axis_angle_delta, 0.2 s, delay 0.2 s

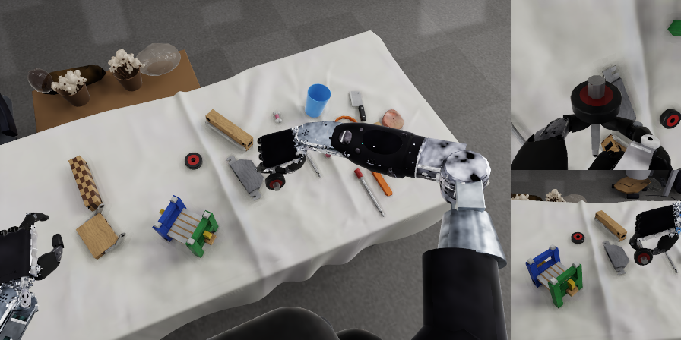R 422 -181 75, 15 21 -97, 26 93 24, 9, tips 27 26 141, 16 58 139, 2 26 75, -14 30 76, -32 34 79. L 443 278 152, 72 -26 -65, 68 3 74, 34, tips -15 20 141, -5 77 137, 6 33 70, 22 35 69, 39 39 69. Camera 125 -7 764, 41 -18 -89, -39 -92 1

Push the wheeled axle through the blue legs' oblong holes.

right position: -1.5 4.2 1.7; rotation: 0.66 0.18 -0.73 28.8; gripper: 0.0; thumb: 0.0 0.0 0.0
left position: -3.1 -10.1 2.1; rotation: -0.45 0.48 -0.75 13.4; gripper: 3.4; thumb: 0.0 0.1 0.0; index: 0.0 -0.1 0.0; ring: 0.0 0.0 0.0
